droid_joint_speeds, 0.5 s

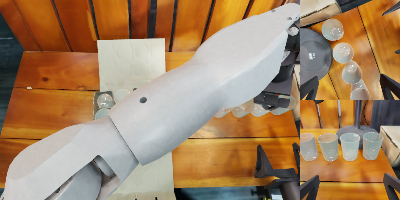R joints 34 -6 7 114 -3 -3 -7, 426 -180 69, 97 4 -23, 4 -100 -1, 89. L joints 52 15 -67 -81 -16 37 80, 548 -144 158, -12 -31 -94, -94 34 1, 84. Camera 327 155 693, 36 -2 -93, -2 -100 1

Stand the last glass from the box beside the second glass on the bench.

[0.00, 0.00, 0.00, 0.00, 0.00, 0.00, 0.00, 0.00, 0.03, 0.02, -0.04, -0.02, 0.05, 0.01, -0.02, 0.01]
